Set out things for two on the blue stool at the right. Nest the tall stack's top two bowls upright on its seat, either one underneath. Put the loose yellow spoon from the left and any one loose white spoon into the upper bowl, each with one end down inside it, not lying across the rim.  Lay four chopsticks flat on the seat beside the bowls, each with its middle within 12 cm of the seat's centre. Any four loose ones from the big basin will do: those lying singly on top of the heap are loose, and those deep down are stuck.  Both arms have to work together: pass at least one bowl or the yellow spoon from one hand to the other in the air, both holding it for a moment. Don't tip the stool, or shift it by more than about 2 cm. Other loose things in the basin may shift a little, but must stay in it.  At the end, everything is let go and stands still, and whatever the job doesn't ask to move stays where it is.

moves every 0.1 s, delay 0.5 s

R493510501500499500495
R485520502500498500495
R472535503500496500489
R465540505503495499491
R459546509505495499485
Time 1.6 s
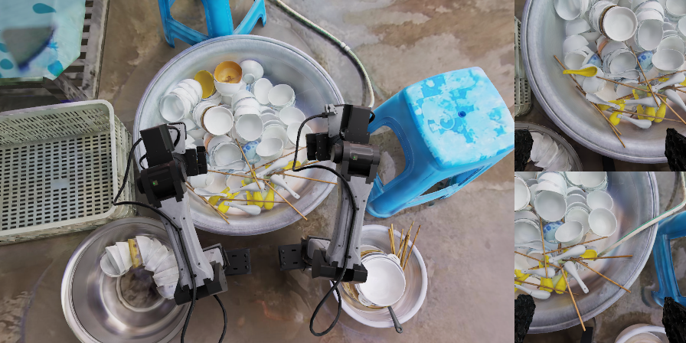C574 R549715332493588546599501512094 L453715320495588547600501509094

R456550514507496499489
R454552518507497499484
R453553520508497500489
R453552523509498500484
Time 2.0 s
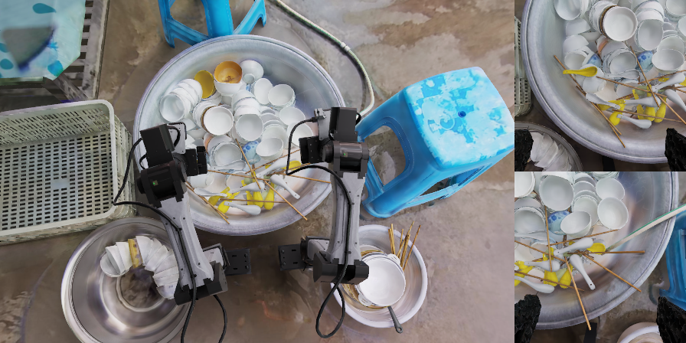C574 R542726332490591540598504517083 L453715320495588547600501509094

R452557525508498500489
R451560525507497500484
R450560525507497501490
R454558526508498502488
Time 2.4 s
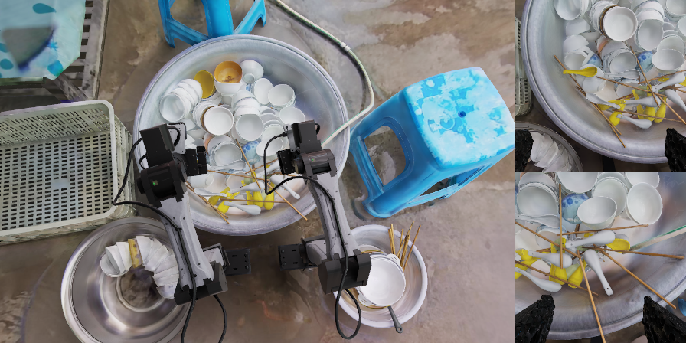C574 R524749331487593535596503529061 L453715320495588547600501509094

R458557527508498503493
R467552527508500503494
R473548527508501503500
R480539525508501503500
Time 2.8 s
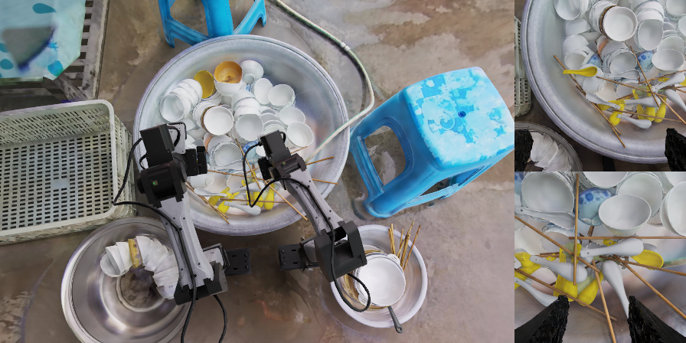C574 R511769333486593533593501536043 L453715320495588547600501509094

R485534523507501502500
R490525518506501502500
R492519515505501501500
R494509511505501501500
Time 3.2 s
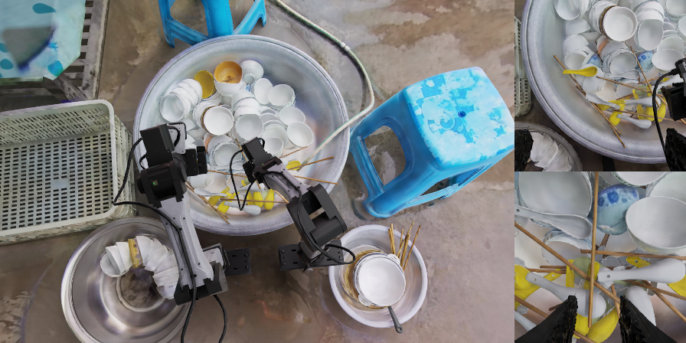C574 R499791337485593533592501540032 L453715320495588547600501509094

R496503508504501500500
R497500506503501500500
R499501504
R500501503
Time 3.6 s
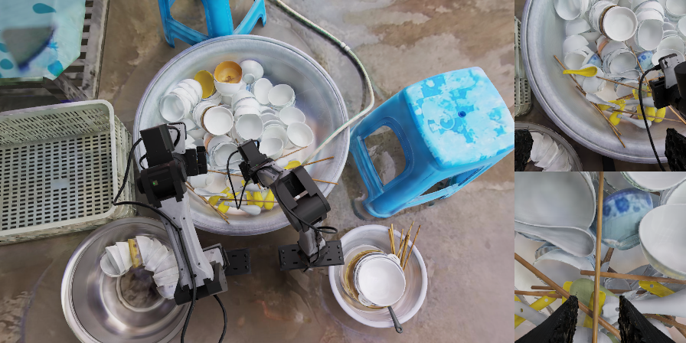C574 R496803342483592535591501540032 L453715320495588547600501509094

R500501502
R500502502
R500502502
R500502502
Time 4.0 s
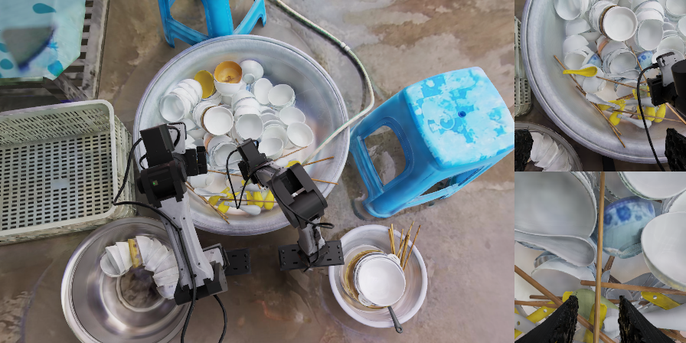C574 R495804344482591537591501540032 L453715320495588547600501509094

R500502502
R500502502
R500502502
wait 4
R498498501
R499498501
R499499501
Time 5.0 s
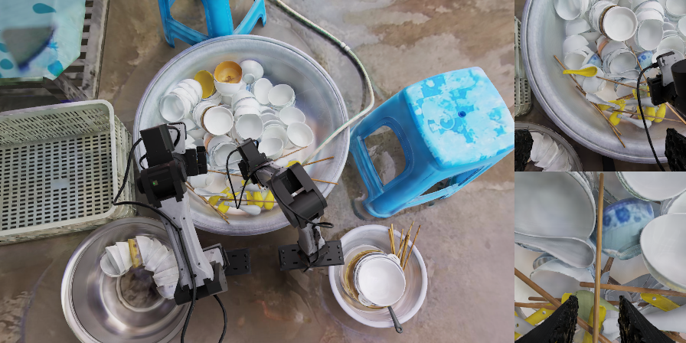C574 R495804344483591538592501540032 L453715320495588547600501509094

R499499501
R499498501
R498506503
R497514505
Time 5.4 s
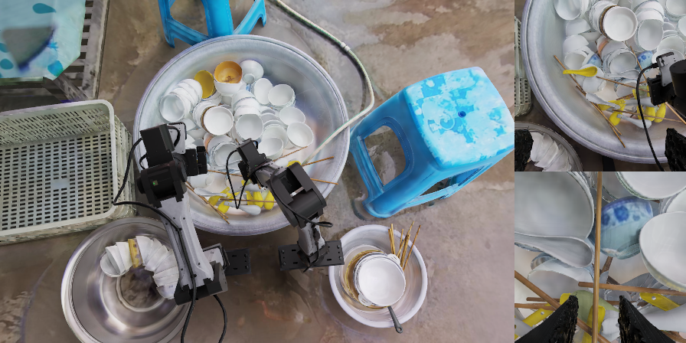C574 R495805344483591538592500540032 L453715320495588547600501509094

R496524507
R494528510
R492523514502500502495
R490517516503500502495
R490510516504500503500
R492508514503500503500
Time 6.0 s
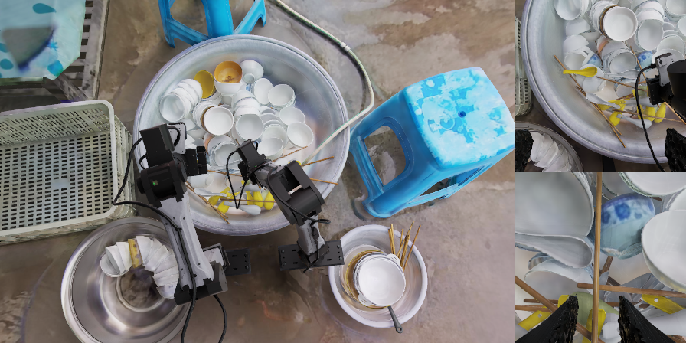C574 R495808344484591537592500540032 L453715320495588547600501509094

R494503510503500502500
R496500508
R496497507
R497497506
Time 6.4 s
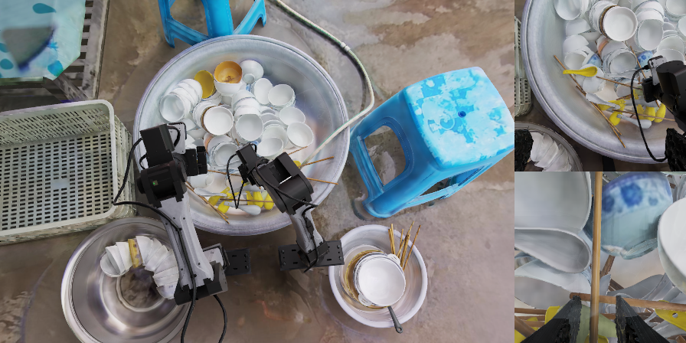C574 R494818345485592536592499540027 L453715320495588547600501509094

R497497505501500501473
R498497505501500501472
R498498505501500501490
R498498504501500501495
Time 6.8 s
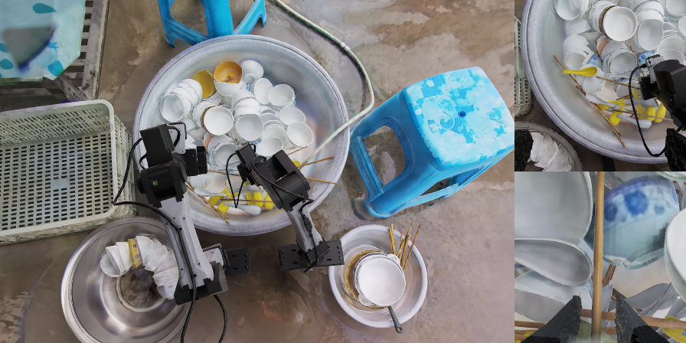C574 R493820347484591537592500540027 L453715320495588547600501509094

R498498504501500501495
R498498504500500501495
R498498504
R498498504
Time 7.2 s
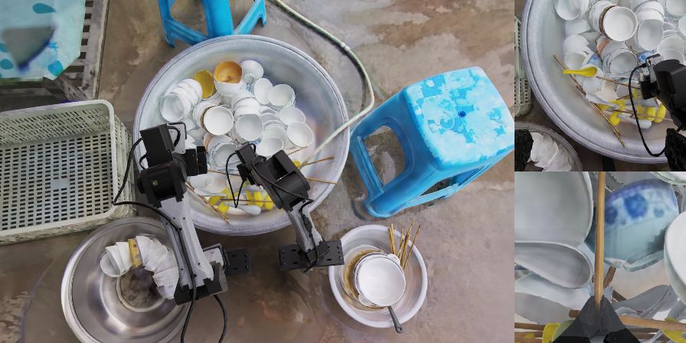C574 R493820347484591538592500540005 L453715320495588547600501509094

R499498503
R499499502
R499499502
R499499502
R499499502
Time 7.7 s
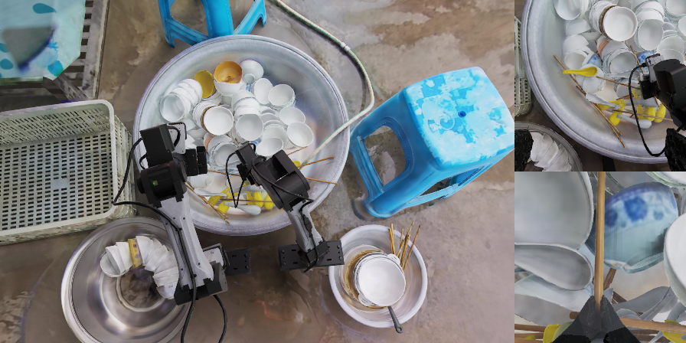C574 R493820347484591538592500540005 L453715320495588547600501509094

R499499502
R499499502
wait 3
R502501498
R505492495
R507483491
R511466485
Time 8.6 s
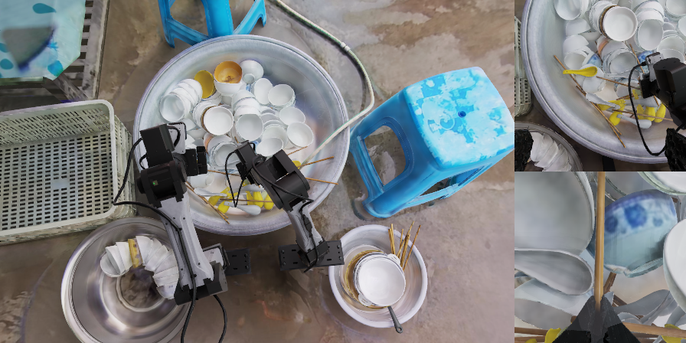C574 R492819348483591539592500540005 L453715320495588547600501509094

R515447481
R524432483502502501495
R532428486503505500495
R548430490503510499495
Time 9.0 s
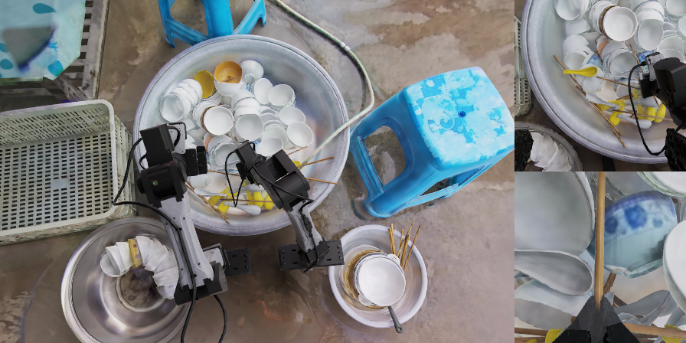C574 R492819348484591538592500540005 L453715320495588547600501509094

R559434492502514497495
R566436494503517496495
R567437495503518495495
R564434497504518495495
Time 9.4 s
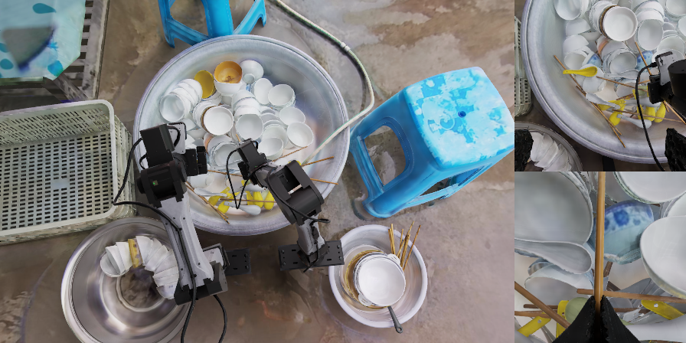C574 R495803346482589541592501538005 L453715320495588547600501509094

R561428501505518496495
R560424503507518497495
R561424502507518497495
R561426500506518497495
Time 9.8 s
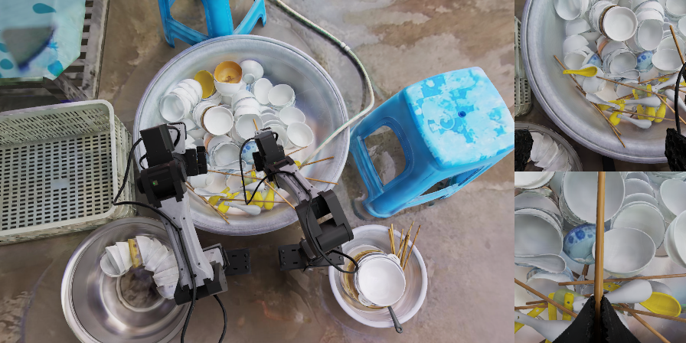C574 R511780347487586550597500524005 L453715320495588547600501509094

R560427499506518497495
R559426498506518497495
R559426496507518496495
R563430496507519496495
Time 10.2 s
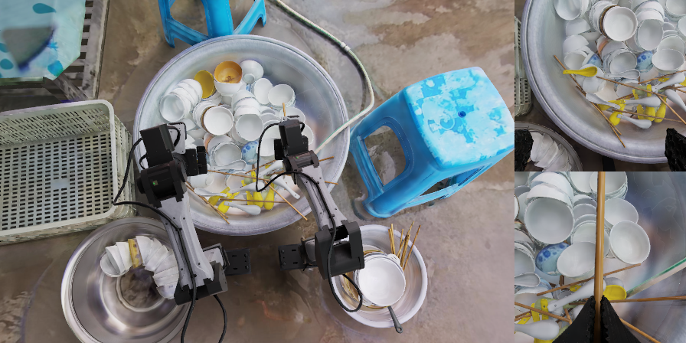C574 R529758350499582557600499504005 L453715320495588547600501509094

R566437497506520496495
R573451498504521496495
R577460498503521496495
R582470497504521495495
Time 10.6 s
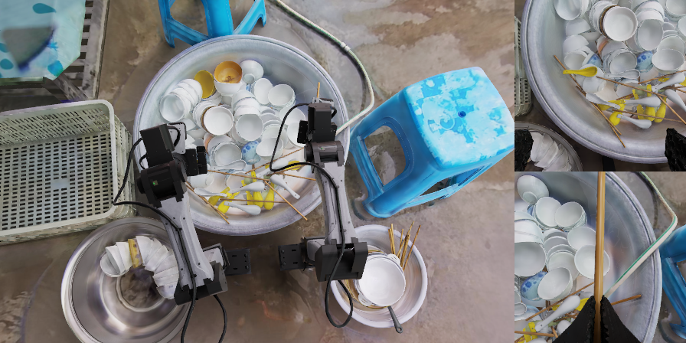C574 R548734354511577562599499483005 L453715320495588547600501509094

R584474497505520494495
R586482497505520493495
R588486500506520492495
R590488502508519491495
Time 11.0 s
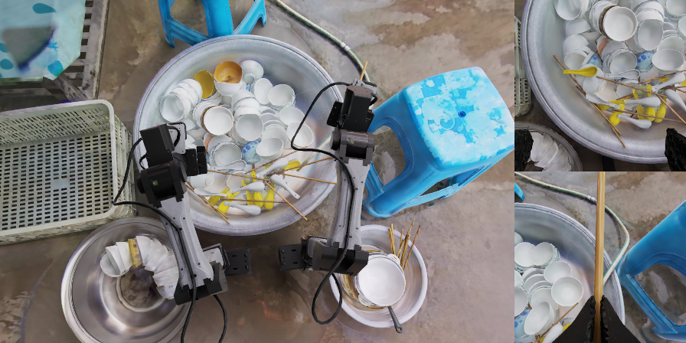C574 R570712356528570566592500461005 L453715320495588547600501509094

R592486504510519489495
R589489505509518490495
R584492506508518491495
R566505507504514496495
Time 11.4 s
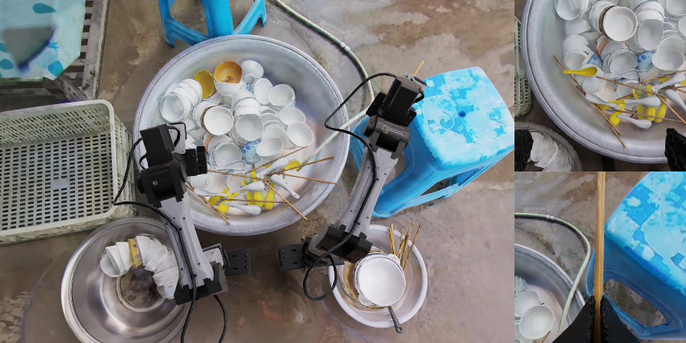C574 R598708355544568558580500439005 L453715320495588547600501509094

R551518506501511500495
R531525505498507504495
R520526503497505506495
R511520501497503506495
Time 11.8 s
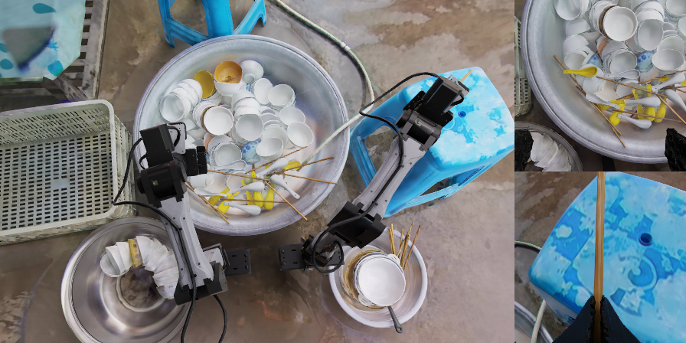C574 R626712354558566549565499424005 L453715320495588547600501509094

R507515498497502505495
R504506497499501503495
R503500497
R503496497
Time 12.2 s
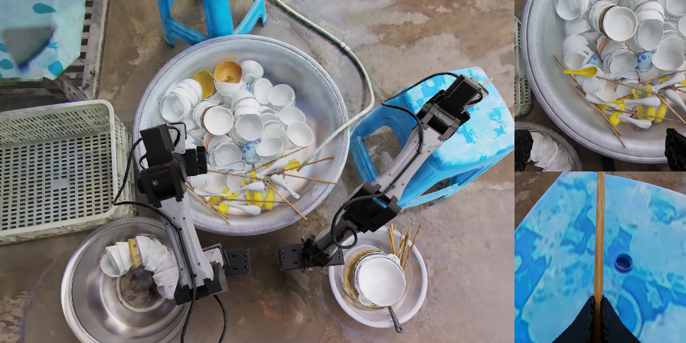C574 R641721357560569541558499418005 L453715320495588547600501509094

R503495498
R503494498
R503494499
R503494499
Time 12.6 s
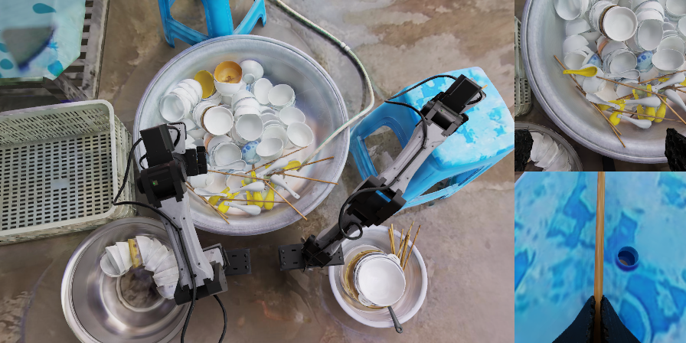C574 R642728358556574537556498417005 L453715320495588547600501509094

R503494499
R503495499
R503496499
R503496499
R503496499
R503496499
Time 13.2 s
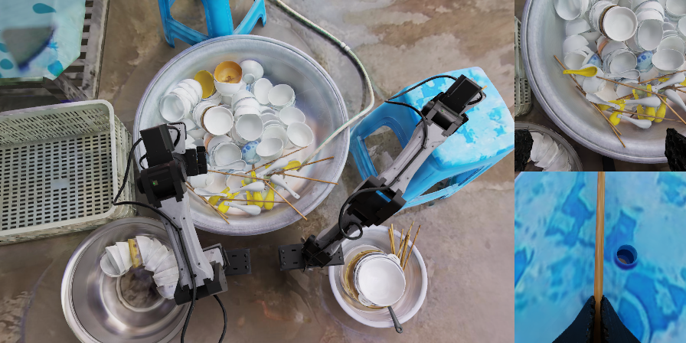C574 R642727357556574537556498417005 L453715320495588547600501509094

R503496499
R503496499
R502496500
R500496501
R500496502
R499496502
R499501502
R499506503
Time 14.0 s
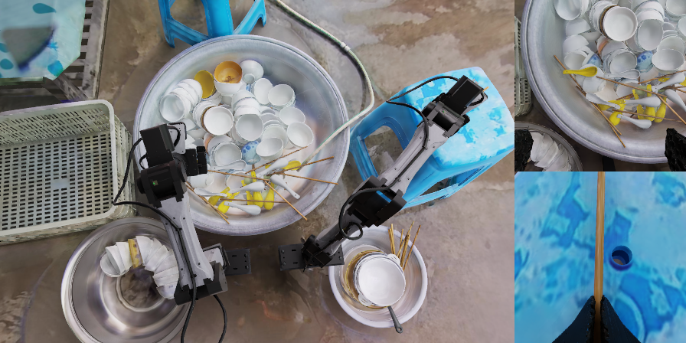C574 R643727356557574536555498417005 L453715320495588547600501509094

R499505502
R499505502
R499499503502500499514
R500496503502500499512
R495487500503500497509
R491478497504499495500
R481462492506498492500
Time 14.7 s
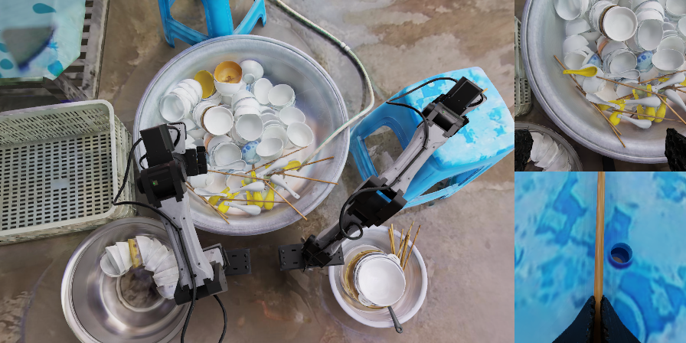C574 R643729356556575535555498417005 L453715320495588547600501509094

R472446487509497489500
R453435486510490488500
R437433490510482487500
R419449496506472491506
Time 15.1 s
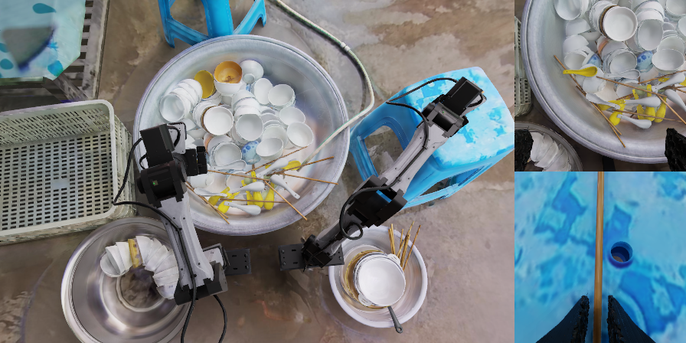C574 R643729356556575535555498416017 L453715320495588547600501509094

R410466500503465494506
R405482502500461497507
R401492500497459499500
R401502496496457499505
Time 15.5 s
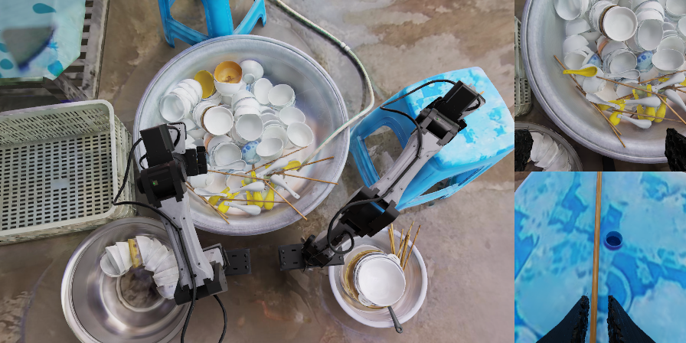C574 R635720351558571540557499418017 L453715320495588547600501509094

R401508493496456499500
R405519489495456499500
R407526488496456499500
R412537487497456498500
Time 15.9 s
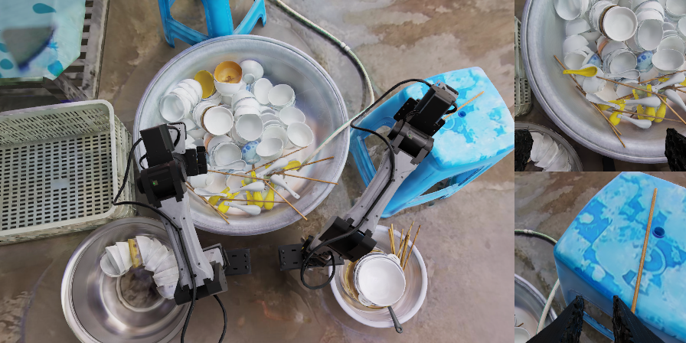C574 R610708351547565559579499438024 L453715320495588547600501509094

R416544485497456498500
R421548486500456498500
R425548489503456498500
R427551490505456498500
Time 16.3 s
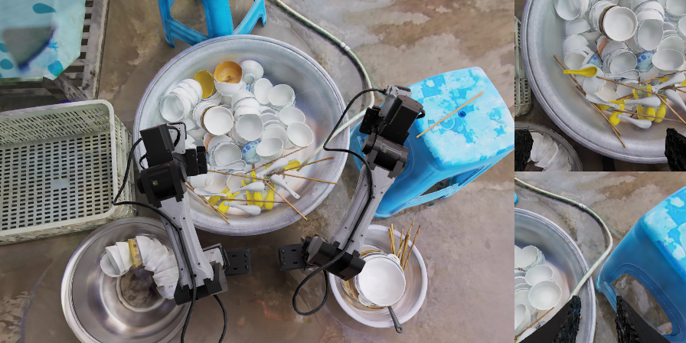C574 R582710350520568570597498474028 L453715320495588547600501509094

R428550490506455498500
R428550491507455498500
R429549490508455499500
R429553490507456500500
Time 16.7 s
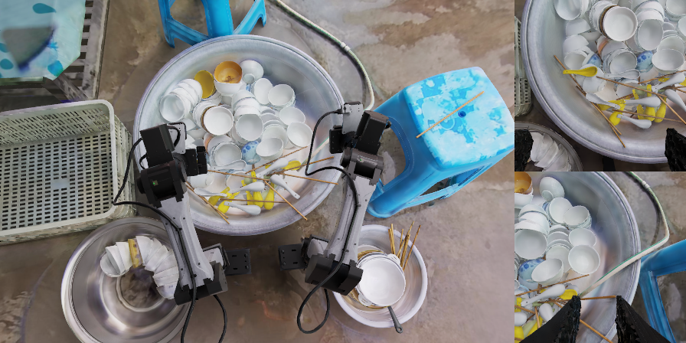C574 R558728345491575565599500514028 L453715320495588547600501509094

R430558489505456501500
R431560488504457501500
R432559488505457502500
R435558489505462503500
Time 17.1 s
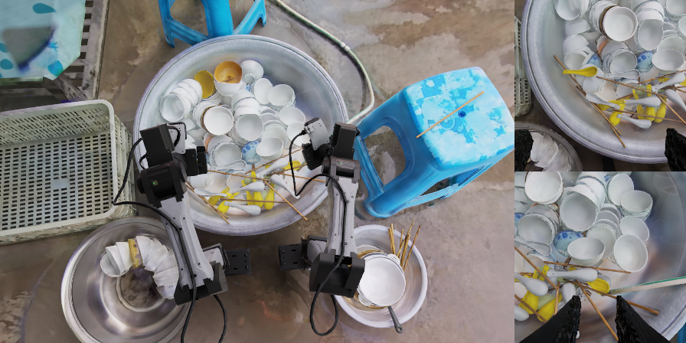C574 R537748341466578553585501553028 L453715320495588547600501509094

R439557489505466503500
R448553491506474504500
R455548493506480504500
R465540496506487505500
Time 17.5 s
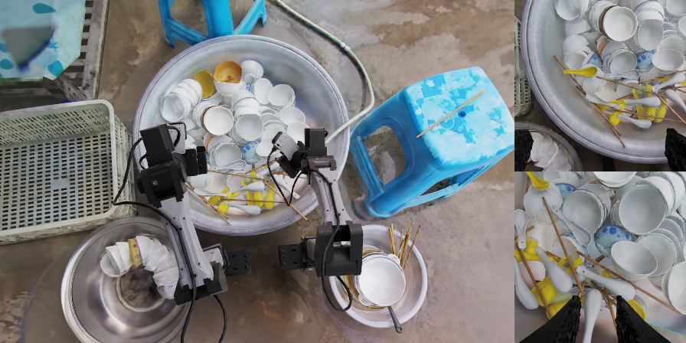C574 R516769337448579532556503582028 L453715320495588547600501509094

R470534497505491505500
R477525496504494505500
R481519494503495504500
R487511492501497504500
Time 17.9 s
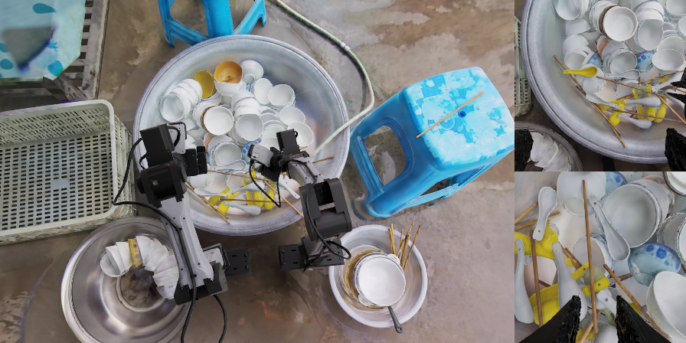C574 R500789335442580514529505596028 L453715320495588547600501509094

R491506490500497503500
R494503488499497502500
R495503486498497502500
R495504485497497502500
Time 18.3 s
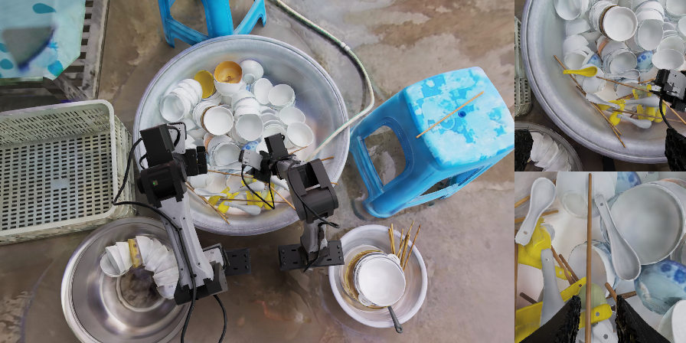C574 R492800337440579513522501598028 L453715320495588547600501509094

R495504485497497502500
R495504484497497501500
R495504484497497501500
R495505484497497501500
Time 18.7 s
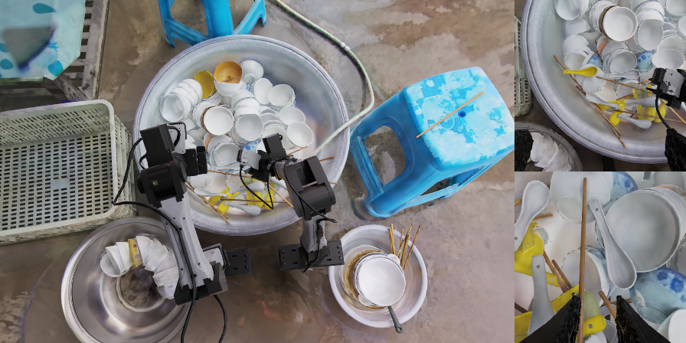C574 R491802339439577515522498598028 L453715320495588547600501509094

R496505484497497501500
R496504484497497501500
R496505484497497501500
R496504484497497501500
R492513484497497501500
R488521484497496501500
R483532483497496501500
R481537484498497501500
R481532488499497502500
R483526492
R486518496
R486513499503499502500
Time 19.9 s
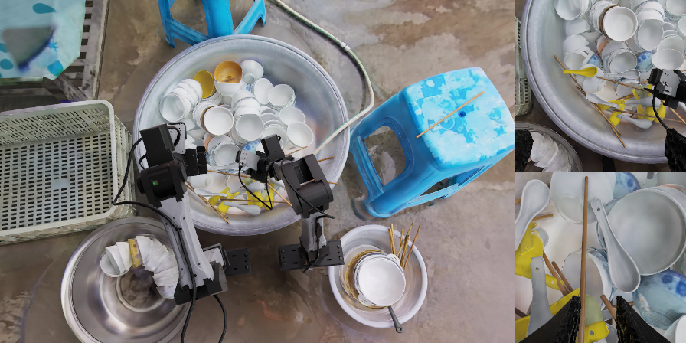C574 R489805338438578514521500598028 L453715320495588547600501509094

R489508499503499501500
R492506496
R496504494
R497504493
